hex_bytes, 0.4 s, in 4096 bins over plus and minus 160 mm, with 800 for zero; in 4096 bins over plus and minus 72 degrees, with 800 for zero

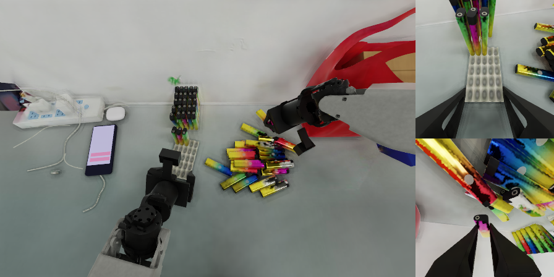R 179 487 287, -27 91 32, -88 -10 -46, 23. L -86 518 143, 15 70 70, 98 1 -22, 69. Camera 532, -1 90 43, 100 1 0

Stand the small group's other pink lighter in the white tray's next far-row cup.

71AA7E6E968F7768C4DD38027F97FF80080080046A
